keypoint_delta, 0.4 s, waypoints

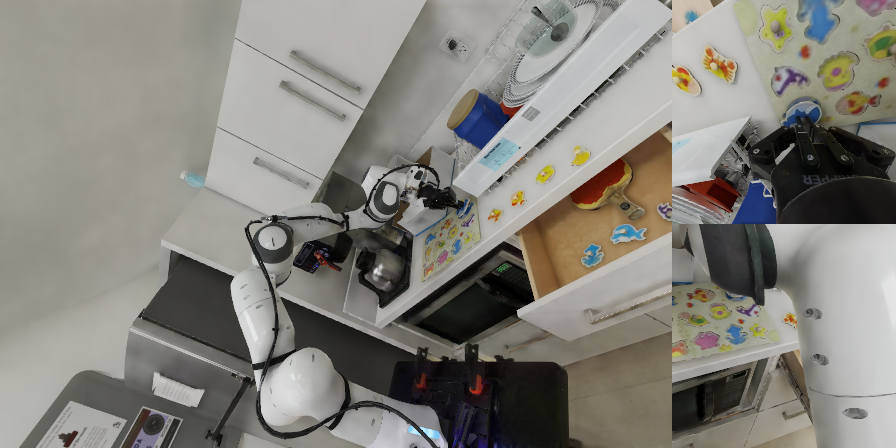R -106 531 1071, 16 99 4, -69 9 72, 12. Camera 567, -32 16 93, 46 89 0

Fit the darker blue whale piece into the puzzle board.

R499500498491501508507499492
